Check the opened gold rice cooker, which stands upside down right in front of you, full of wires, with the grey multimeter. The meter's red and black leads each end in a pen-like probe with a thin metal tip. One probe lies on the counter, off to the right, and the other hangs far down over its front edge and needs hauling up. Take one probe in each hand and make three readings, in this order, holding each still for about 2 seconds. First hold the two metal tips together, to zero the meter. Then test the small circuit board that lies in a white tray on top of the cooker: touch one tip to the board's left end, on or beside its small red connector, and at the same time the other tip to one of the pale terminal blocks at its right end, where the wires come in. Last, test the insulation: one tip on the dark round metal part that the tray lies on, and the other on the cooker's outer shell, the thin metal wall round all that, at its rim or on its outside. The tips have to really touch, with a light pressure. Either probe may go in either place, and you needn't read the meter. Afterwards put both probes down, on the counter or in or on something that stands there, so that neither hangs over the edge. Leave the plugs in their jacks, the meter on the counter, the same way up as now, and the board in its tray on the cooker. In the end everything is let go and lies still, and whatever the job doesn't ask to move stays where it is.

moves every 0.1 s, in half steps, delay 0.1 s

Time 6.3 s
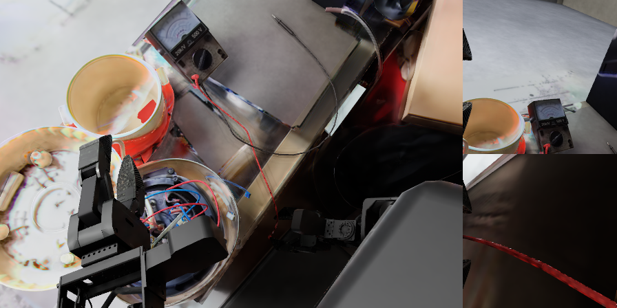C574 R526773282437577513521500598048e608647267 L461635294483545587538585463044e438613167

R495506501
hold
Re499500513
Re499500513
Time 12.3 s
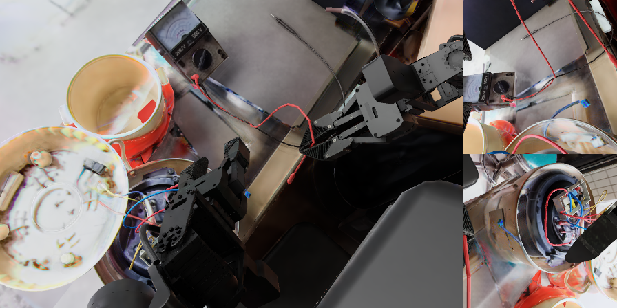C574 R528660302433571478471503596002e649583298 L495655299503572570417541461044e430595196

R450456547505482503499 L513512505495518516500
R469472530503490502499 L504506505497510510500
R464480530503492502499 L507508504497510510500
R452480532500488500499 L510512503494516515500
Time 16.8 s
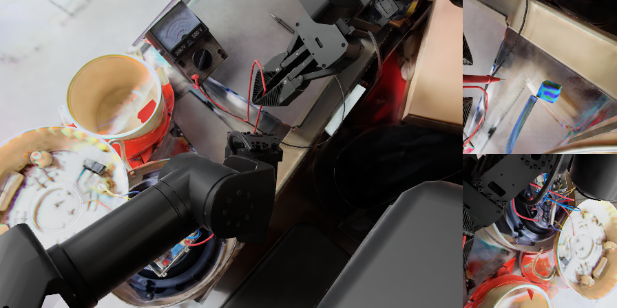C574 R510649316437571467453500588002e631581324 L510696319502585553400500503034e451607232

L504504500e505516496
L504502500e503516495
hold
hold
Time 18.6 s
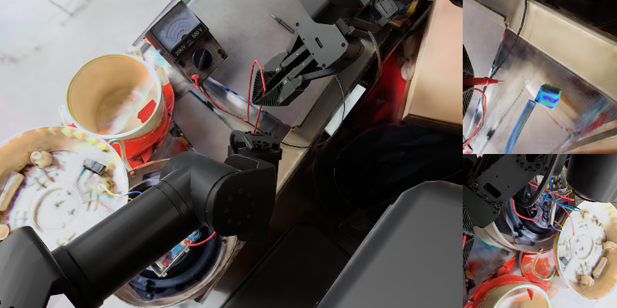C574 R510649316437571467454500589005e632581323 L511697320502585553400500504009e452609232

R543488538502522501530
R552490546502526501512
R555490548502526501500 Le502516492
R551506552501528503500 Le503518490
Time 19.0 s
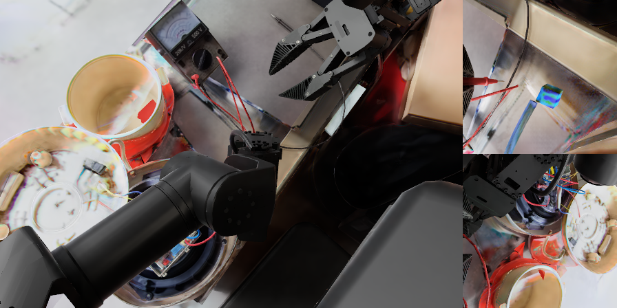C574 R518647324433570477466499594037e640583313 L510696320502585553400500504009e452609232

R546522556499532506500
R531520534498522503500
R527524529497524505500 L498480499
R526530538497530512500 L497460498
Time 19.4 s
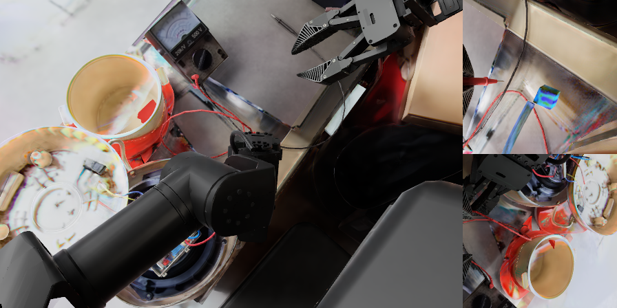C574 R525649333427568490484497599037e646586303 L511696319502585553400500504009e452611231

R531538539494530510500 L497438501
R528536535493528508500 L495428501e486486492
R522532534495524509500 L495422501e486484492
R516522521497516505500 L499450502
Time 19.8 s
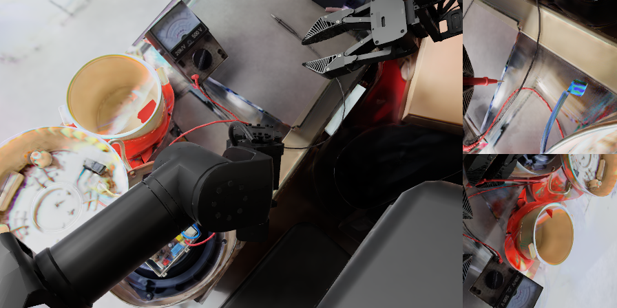C574 R530655342421561504505499600037e649589294 L510683318502585552400500504009e449606230

R516524521498516503500 L495450497
R515526530498520508500 L487440486
R522534534498522508500 L484424491
R518524522497516505500 L489450496
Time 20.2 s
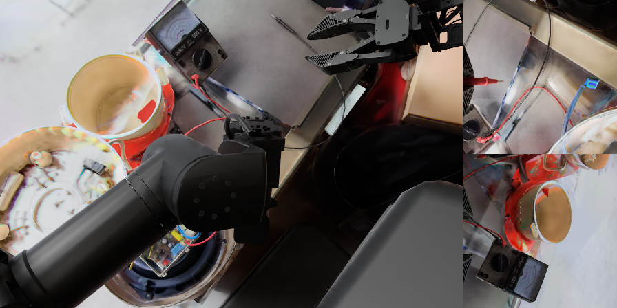C574 R532659346419558513516500599037e650591291 L509674316502585552400500504009e446603228

R516524521497516505500 L485454487504502500493
R516528532498520508500 L477450468504506500493
R521536535498522508500 L472438465507506500493
R515524522499516506500 L480458479504504500493
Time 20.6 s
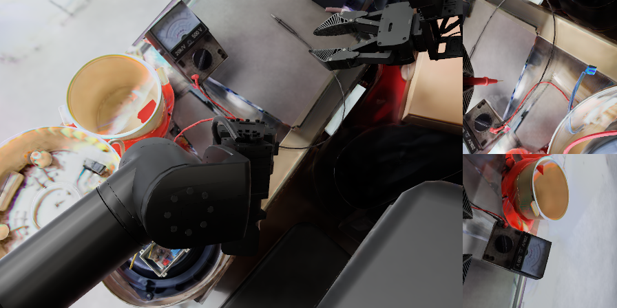C574 R535664352419554522528503596037e650595288 L505664312504584554400501506009e441598224

R512524519497516505500 L478466474504506500493
R515528527498520508500 L471462458507508500493
R517534531497522510500 L461456452508508498493
R511524520497516505500 L474470469505506499493
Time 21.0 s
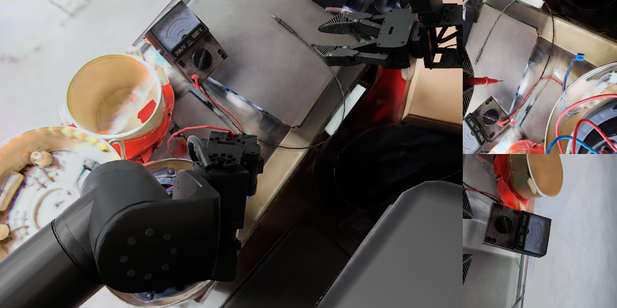C574 R538669358420550532540505592037e650599285 L501656304507582556401502510009e435594214

R510524519497516505500 L471472470506504501493
R510528527498520508500 L469468457506508501493
R514536529497522510500 L459462451507508500493
R508522518499514506500 L471472470506504501493
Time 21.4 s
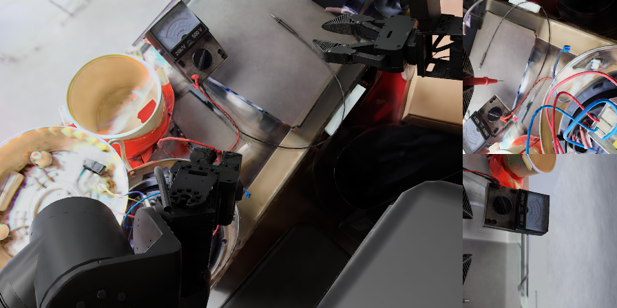C574 R540674363422546542551509585037e648605283 L495651296511580558401503515009e431591201

R507530520501512503500 L469476466506504501493
R507540532501516503500 L468474452507508500493
R511550534501518503500 L455470446508506502493
R503530523501510503500 L470480464505504503493
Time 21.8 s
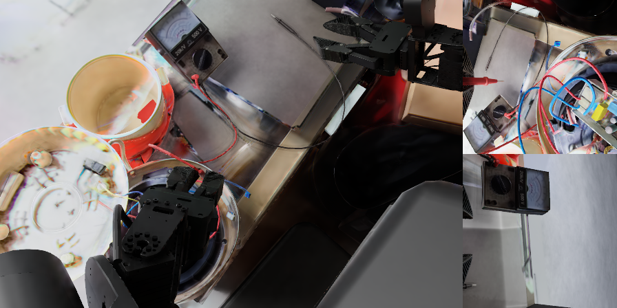C574 R542681369426544550560510580037e645612282 L490645287515578561402504520009e429588186

R500538523502508501500 L471486462506510501493
R501550535505510499500 L467486449507520500493
R501564538504514498500 L454486436507518500493
R498538524503508499500 L467492460504510500493
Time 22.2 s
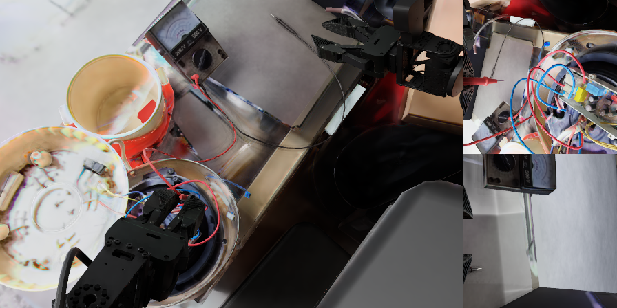C574 R543690375430543557565507575037e641619283 L484642278523574563405504531009e430585169

R492540521503508499500 L470502460504512500493
R493550528505510499500 L473504450507520500493
R491556527503510499500 L466506446504514500493
R491542523503508499500 L474506457503510499493
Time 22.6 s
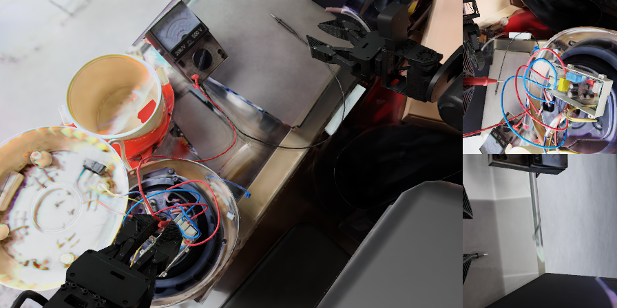C574 R542700381435542563570503571037e634628284 L479641267533571563410503544009e437583150

R492532518503508499500 L478506466502510501493
R495530513503506499500 L483508469500508500493
R494526510 L484508475500506500493
R496522507500504500500 L484508479502504501493
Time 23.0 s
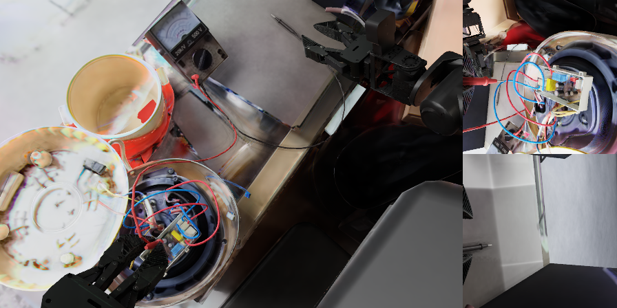C574 R542705385437541566573501568037e629632284 L476641262538569562413503550009e441582142

R496516507 L487506483500504500493
R495516504500504500500 L488508484
R497516505 L487506486501502503493
R496516502500502500500 L488506484502504501493
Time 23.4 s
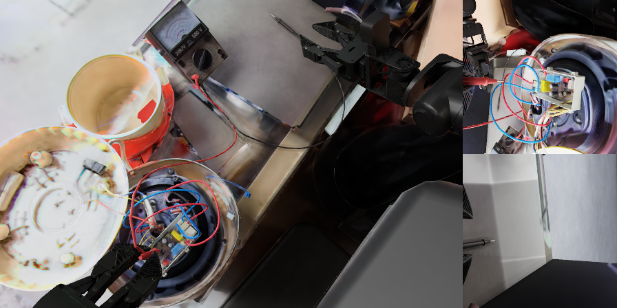C574 R541709387439541568575500566037e625635285 L475641259540568561415502553009e444581138

R498514503 L490506485
R497510498 L489508491
R498506496 L491506495
R499504495 L493506496
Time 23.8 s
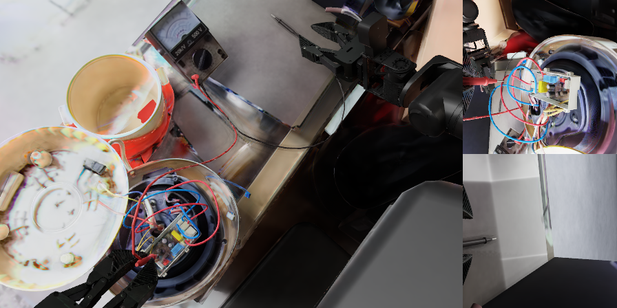C574 R541710388440541569575500566037e624636285 L474641258542567561416503554009e446580136

R499504497 L492504498
R499504497 L492504498
R499504497 L495504497
L497504498
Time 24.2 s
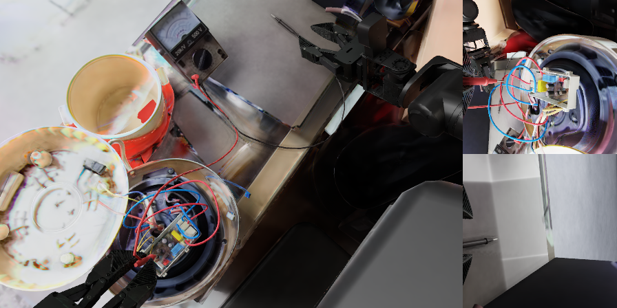C574 R541710387440541569575500566037e624636285 L474642258542568561416503554009e446580136

L497502498
hold
hold
hold
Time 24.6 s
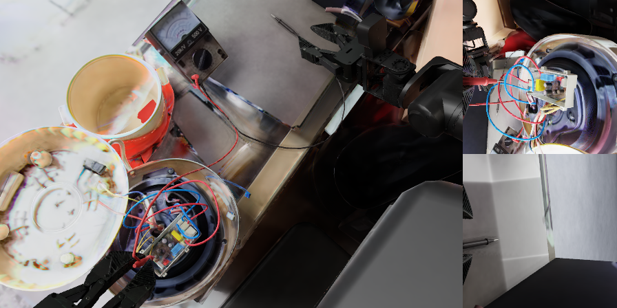C574 R541711387440541568575500566037e623637285 L473642257541568561416503554009e446580136

hold
R495508509500498500491
R491516516500496500491
R485524533502492501493
R480530542502488501500
R488520532500494500500
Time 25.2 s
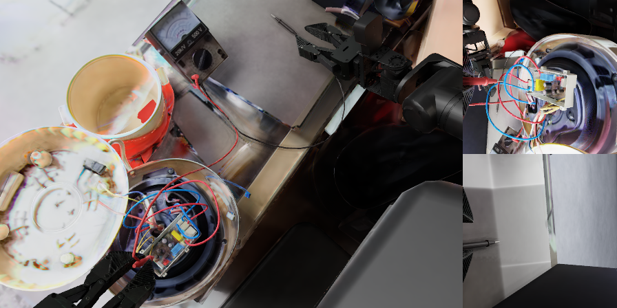C574 R539715391436541565571500570029e619639289 L473642257541568561416503554009e446580136

R488514528500494500500
R486520524500492500500
R488520528501494498500
R489508519
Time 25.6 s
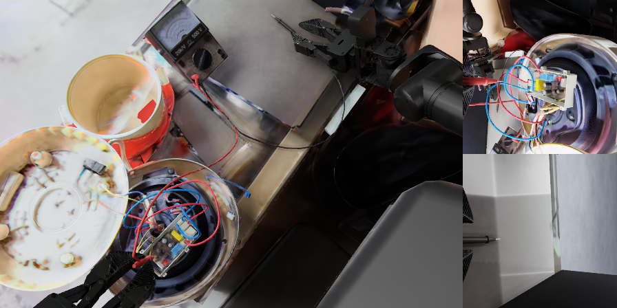C574 R537720396433541561567500574029e612641294 L473642257541568561416503554009e446580136

R492508514
R492512509
R492514509
R492508509
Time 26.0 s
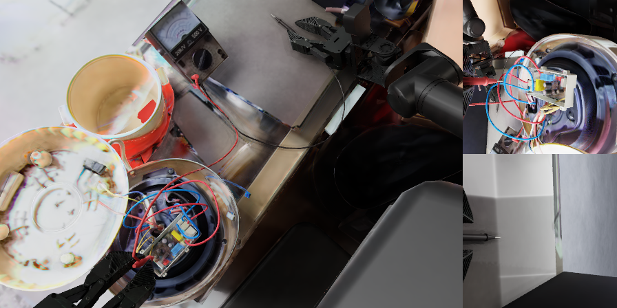C574 R535722398432541561567500575029e607642297 L473642257541568561416503554009e446580136

R493506508
R493508508
R493512508
R494506506
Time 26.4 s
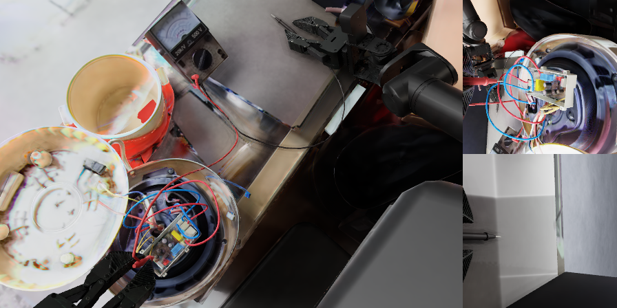C574 R534724400432541561567500575029e603643299 L473642257541568561416503554009e446580136

R496502502
hold
hold
hold
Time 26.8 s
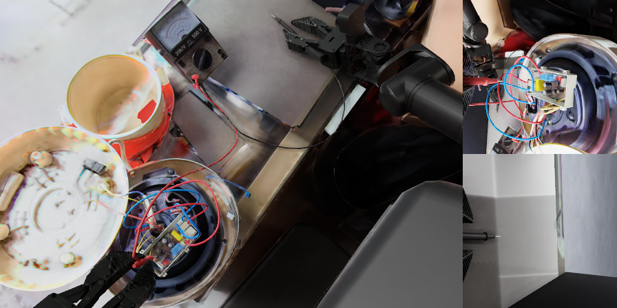C574 R533724400432541561567500575029e602643299 L473642257541568561416503554009e446580136

hold
R500500500500500500472
R500500500500500500472
R500500500500500500480
R501502498500500500493
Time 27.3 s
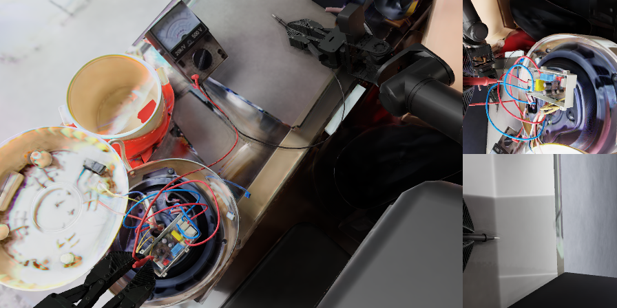C574 R533724400432541561567500575009e601643299 L473642257541568561416503554009e446580136

R501502498500500500493
R501502498500500500493
hold
hold
R499478495
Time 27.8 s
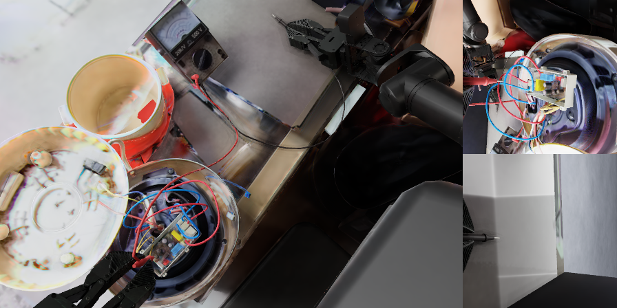C574 R533724400432541561567500575009e603643299 L473642257541568561416503554009e446580136

R495456488501502498493
R498418480
R496396467504502498493
R502396448505496496493
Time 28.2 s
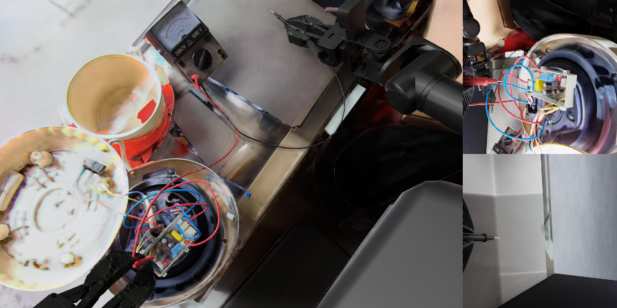C574 R532714397434541563568499573009e613639295 L473642257541568561416503554009e446580136

R508406431505488496493
R520424417504482493493
R525434408504476493493
R526454416502478492493
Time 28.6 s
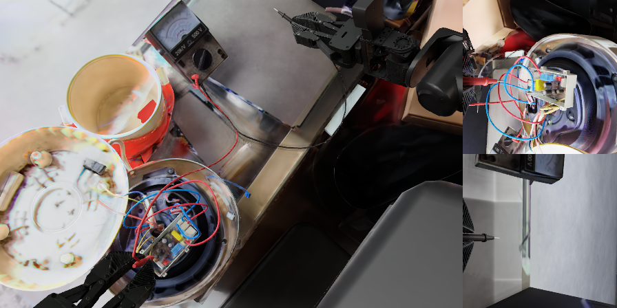C574 R533695383429541558561495579009e631629289 L473642257541568561416503554009e446580136

R523464428501484494493
R519464435501484494493
R512476459502490497493
R511476460502490497493
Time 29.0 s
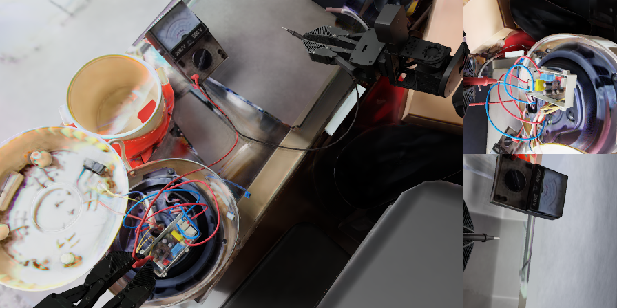C574 R537688369425544549551492585009e641617285 L473642257541568561416503554009e446580136

R513468445502486497493
R515462437502484497493
R512478459501490498493
R508476458501490498493
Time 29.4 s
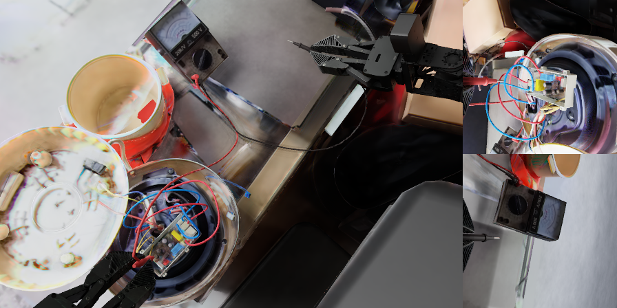C574 R539682359422545543544490590009e647609282 L473642257541568561416503554009e446580136

R506466446502486497493e523450488
R506460437502484497493e523444483
R506478457500488496493
R499476458500488496493
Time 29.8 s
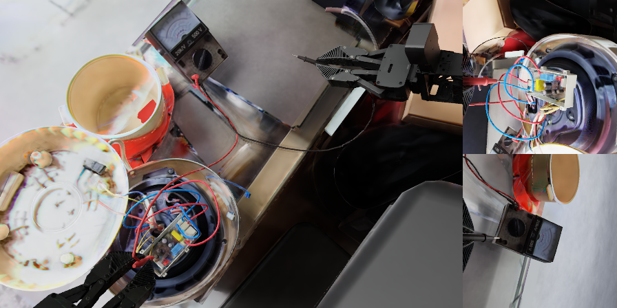C574 R540677348419547536535489593009e650601279 L473642257541568561416503554009e446580136

R494468443502484497493
R491464435502482497493
R490466437500476493493
R484464435497468489493
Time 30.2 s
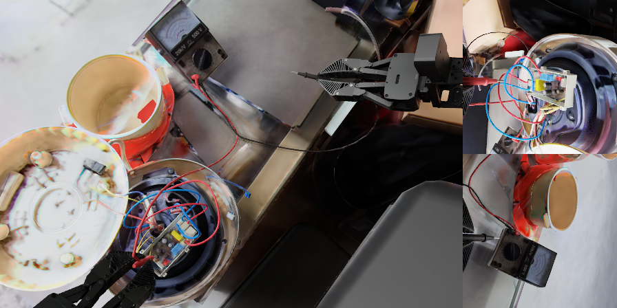C574 R539670335417550524521487597009e653593277 L473642257541568561416503554009e446580136

R488476461500478493493
R481476461500478493493
R474474446497470489493
R475474460501478494493
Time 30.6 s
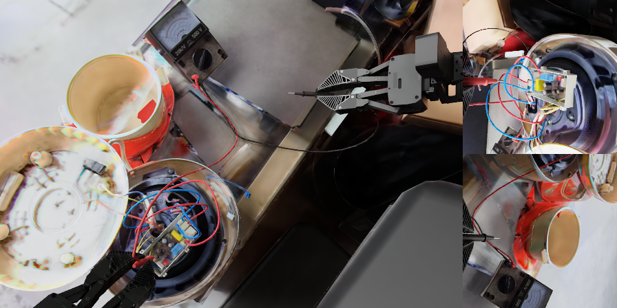C574 R536666327417555510504488599009e653587280 L473642257541568561416503554009e446580136

R474476462501478494493
R469474450498470492493
R469472461499476495493
R469476461500476493493
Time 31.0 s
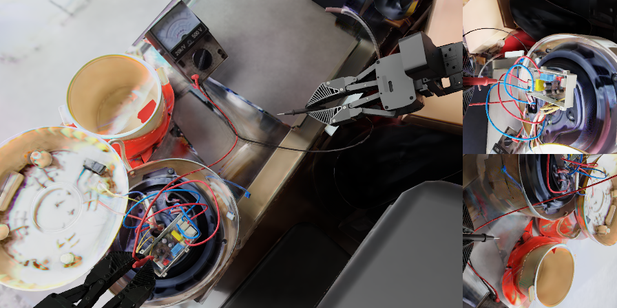C574 R531662318420560495486490599009e652584287 L473642257541568561416503554009e446580136

R461474448499470490493
R465476461500476496493
R463476460500474496493
R460478449499470490493
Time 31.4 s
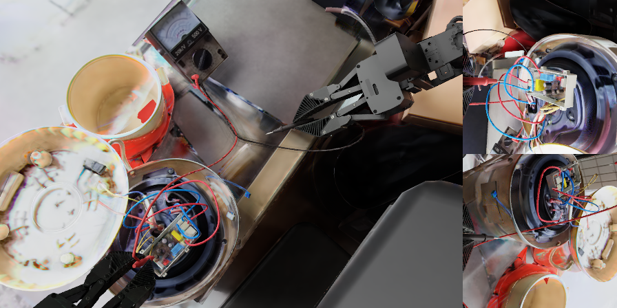C574 R526659310426565481470493595009e649583296 L473642257541568561416503554009e446580136

R463476460502476497493
R462478462502478497493
R457480450500474493493
R457478454501476498493
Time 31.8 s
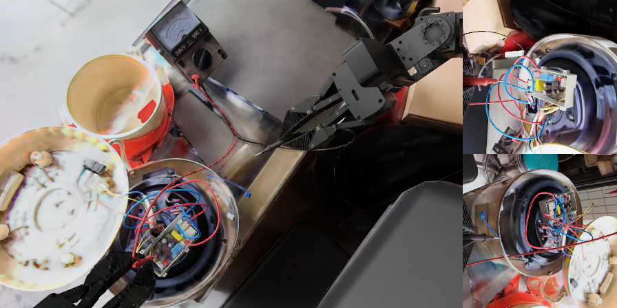C574 R520656301434569469455497589009e642583309 L473642257541568561416503554009e446580136

R456482456503482499493
R452484451501486498493
R448480442503484499493
R466486462503488499493
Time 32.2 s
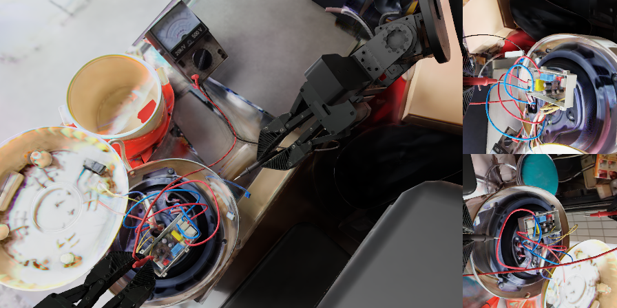C574 R511653292439570462445498584009e630581324 L473642257541568561416503554009e446580136

R465488461502486501493
R454490455500488500493
R447488444501484498493
R465492461503488499493
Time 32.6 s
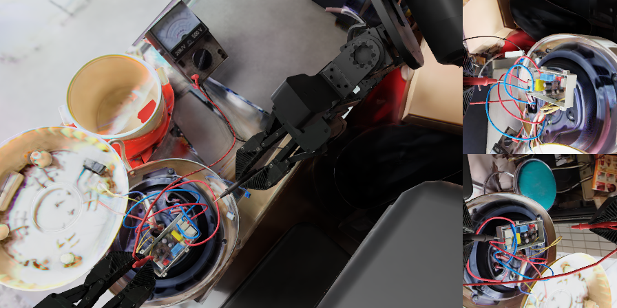C574 R503651284443571458439499580009e616577335 L473642257541568561416503554009e446580136

R464492463502488501493
R456492456500488500493
R454492452500488500493
R464494458500490500493
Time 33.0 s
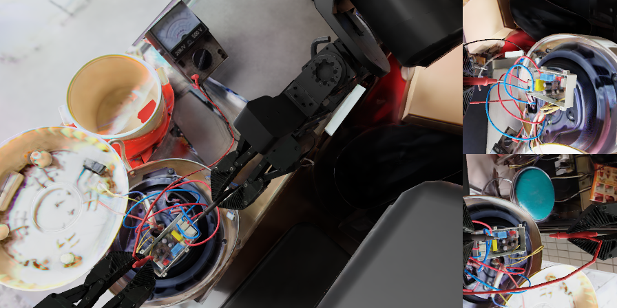C574 R495650276447571454434499575009e600573341 L473642257541568561416503554009e446580136

R472494465500490500493
R475494472500492500493
R479494476
R484494479500496500493
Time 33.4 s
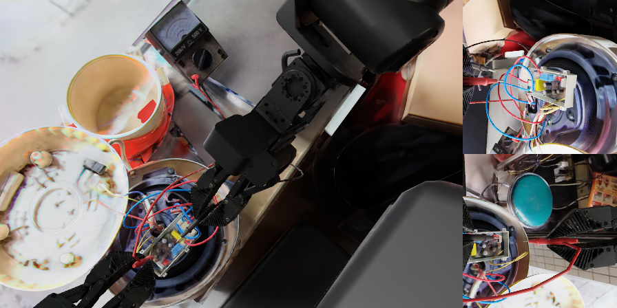C574 R489649271450572452430500572009e588571344 L473642257541568561416503554009e446580136

R487496483500494500493
R486496485
R487494483
R487494483500496500493
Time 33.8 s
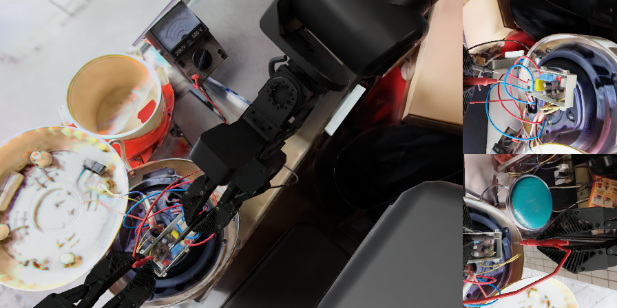C574 R487649268451572451429500570009e583570344 L473642257541568561416503554009e446580136

R487496486
R494496490
R497496494
R499496495
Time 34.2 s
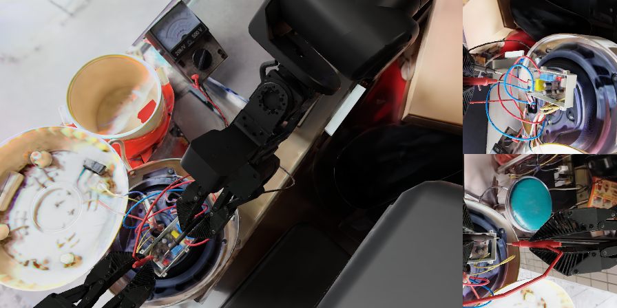C574 R485649267452573451428500569009e580569344 L473642257541568561416503554009e446580136

R499496495
R498496496
R499496495
R499498495
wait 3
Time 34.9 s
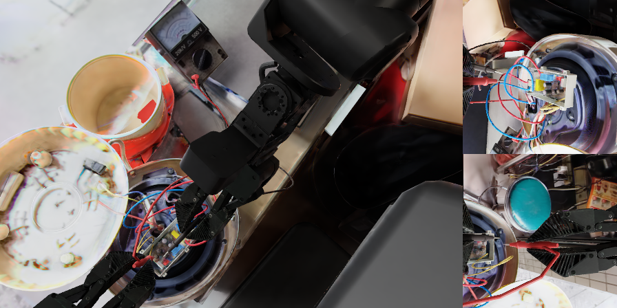C574 R485648266452572450428500569009e579569344 L473642257541568561416503554009e446580136

hold
R496498495
R491498492
R485498494
R486500496
R488500500
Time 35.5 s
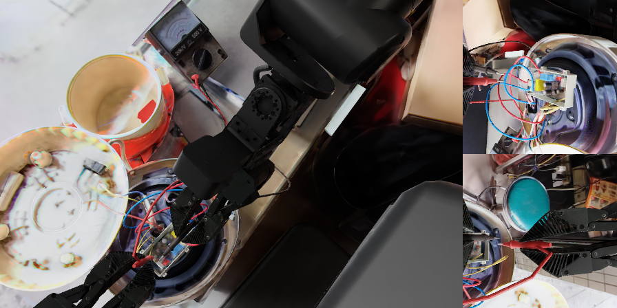C574 R483648265452572450428500569009e576568344 L473642257541568561416503554009e446580136

R491500504
R492500507
R493500508
R494500506
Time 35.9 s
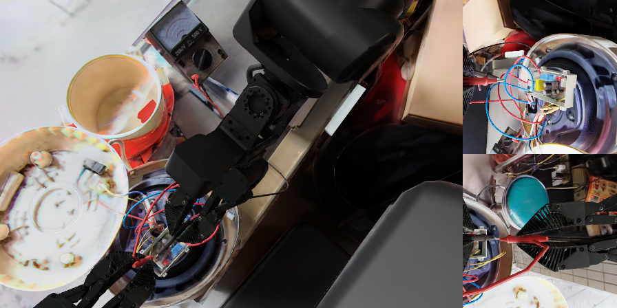C574 R482648265452572450428500569009e575568344 L473642257541568561416503554009e446580136

R495500504
R498500503
R498500503
R498500503
R498500503
R498500503
hold
hold
hold
hold
hold
hold
hold
hold
R499500502
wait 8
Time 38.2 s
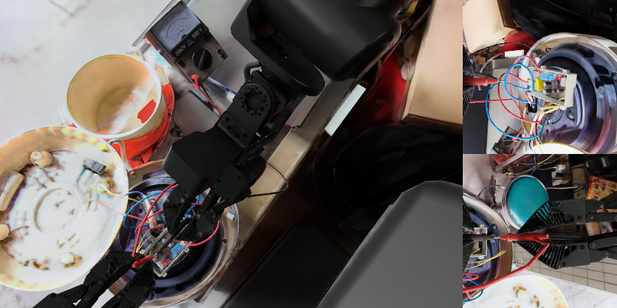C574 R481648266452572450428500569009e575568344 L473642257541568561416502554009e446580136

R507492500
R517482498
R526482499496506495493
R532486497493514489493
R531496499491520483493 L497506501
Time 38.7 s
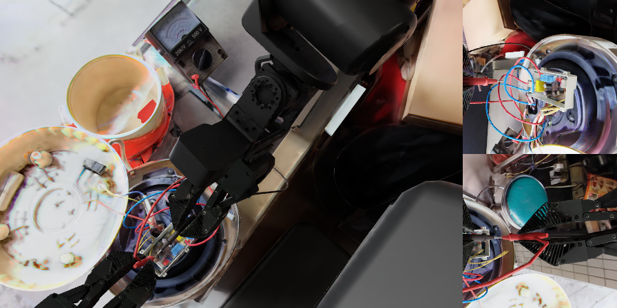C574 R484645267452573451431503573009e579567344 L474642257541568561416503554009e446580136

R525502501491524483493 L497510501
R524506502490524481493 L497518501
R530510501489524480493 L495522501
R526510503490526481493 L497526501
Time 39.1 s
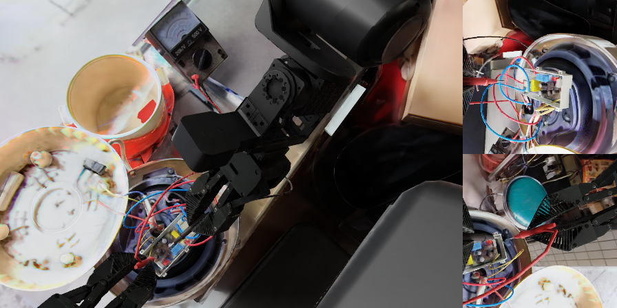C574 R488646268452576455447516584009e582566344 L473645257541568561416503554009e446581136

R527512502489526480493 L497526501
R528510500489526480493 L498526499
R527510502488526481493 L497526501
R524508502488526481493 L497526501
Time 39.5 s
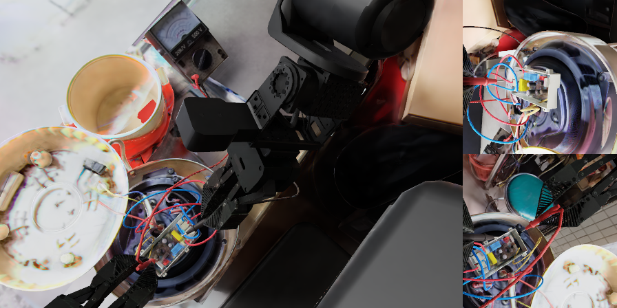C574 R493648271454579460472529591009e585567344 L473651257541568561416503554009e446582136

R527510502489526480493 L497526501
R525510501489526480493 L499524502
R525510501488526481493 L499520502
R523510500488526481493 L499516502
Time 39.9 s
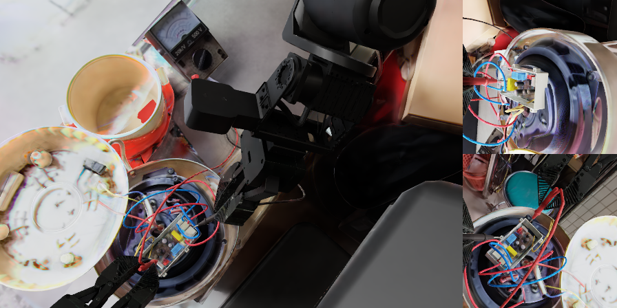C574 R497650273457582463493538592009e587568343 L472655257541568561416503554009e446583136

R524510498489526480493 L499516502
R521512496489526480493 L499514502
R517512494488526481493 L499514502
R506528490491514488493 L498514503
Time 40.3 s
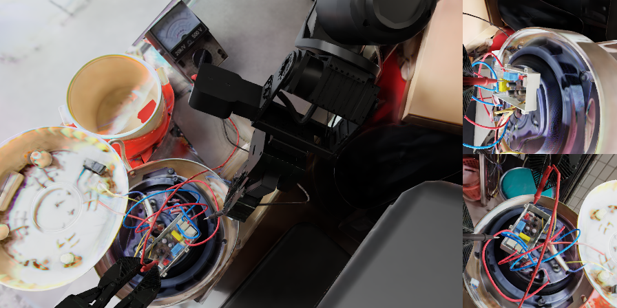C574 R500652275461585466518543588009e589569343 L473658256541568561416503554009e445584137

R496538486496502495493 L498514503
R497530485 L499510502
R497522482 L501508503
R491520483 L498506503
